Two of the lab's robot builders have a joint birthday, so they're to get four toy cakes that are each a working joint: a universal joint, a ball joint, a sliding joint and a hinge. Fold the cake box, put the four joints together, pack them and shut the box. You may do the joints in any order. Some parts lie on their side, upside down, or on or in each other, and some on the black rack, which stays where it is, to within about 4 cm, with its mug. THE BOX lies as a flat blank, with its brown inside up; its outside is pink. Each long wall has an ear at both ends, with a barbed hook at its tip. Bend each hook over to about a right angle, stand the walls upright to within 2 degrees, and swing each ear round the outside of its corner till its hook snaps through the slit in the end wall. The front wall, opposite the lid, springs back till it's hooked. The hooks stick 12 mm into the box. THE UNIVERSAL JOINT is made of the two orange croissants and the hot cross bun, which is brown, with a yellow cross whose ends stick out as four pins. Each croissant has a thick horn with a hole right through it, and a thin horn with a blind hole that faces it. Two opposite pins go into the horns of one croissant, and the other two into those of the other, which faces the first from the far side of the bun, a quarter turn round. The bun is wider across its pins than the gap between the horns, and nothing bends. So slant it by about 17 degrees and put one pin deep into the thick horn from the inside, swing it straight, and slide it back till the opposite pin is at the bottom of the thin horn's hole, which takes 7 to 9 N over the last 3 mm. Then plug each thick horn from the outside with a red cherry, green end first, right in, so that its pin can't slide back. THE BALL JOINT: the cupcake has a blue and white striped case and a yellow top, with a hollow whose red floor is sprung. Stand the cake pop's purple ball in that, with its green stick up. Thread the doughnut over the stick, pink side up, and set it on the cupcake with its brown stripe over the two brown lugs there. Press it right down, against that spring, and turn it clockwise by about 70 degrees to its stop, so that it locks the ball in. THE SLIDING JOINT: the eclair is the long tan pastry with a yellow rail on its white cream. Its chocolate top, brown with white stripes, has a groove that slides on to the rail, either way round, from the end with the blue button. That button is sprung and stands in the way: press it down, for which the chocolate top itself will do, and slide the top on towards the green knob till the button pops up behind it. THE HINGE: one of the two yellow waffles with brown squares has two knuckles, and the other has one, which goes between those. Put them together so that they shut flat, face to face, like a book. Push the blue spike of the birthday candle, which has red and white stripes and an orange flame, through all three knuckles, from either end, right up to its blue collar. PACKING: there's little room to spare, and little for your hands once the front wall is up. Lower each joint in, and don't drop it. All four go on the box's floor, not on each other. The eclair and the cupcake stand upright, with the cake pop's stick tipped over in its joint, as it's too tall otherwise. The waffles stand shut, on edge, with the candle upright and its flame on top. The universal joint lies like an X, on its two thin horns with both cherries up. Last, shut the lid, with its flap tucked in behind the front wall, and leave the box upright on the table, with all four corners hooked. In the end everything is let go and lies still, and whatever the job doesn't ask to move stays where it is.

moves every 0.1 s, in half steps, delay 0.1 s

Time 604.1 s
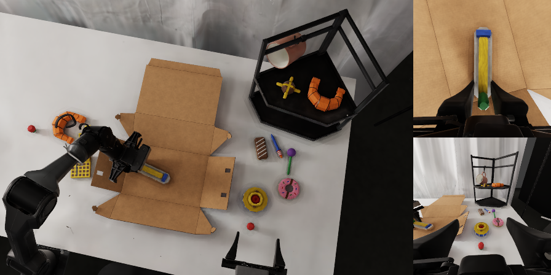C574 R534771264517517597599498483100 L446814319533593485458500409034

L500504502
L500504502
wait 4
R514482517497504494463 L500502500
R529466537495510485463 L500500500
R537452558496510482477
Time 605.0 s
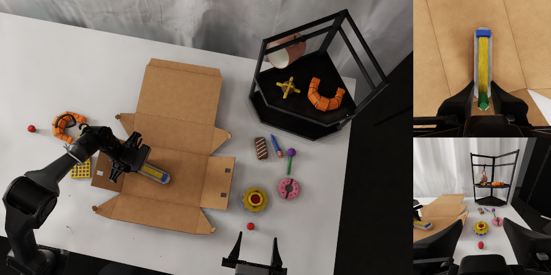C574 R536771266519521596598496482067 L446814319533593485458500409034

R539444570498508478495
R527458553500504484500
R524470559498500484500
R525480569495498485500
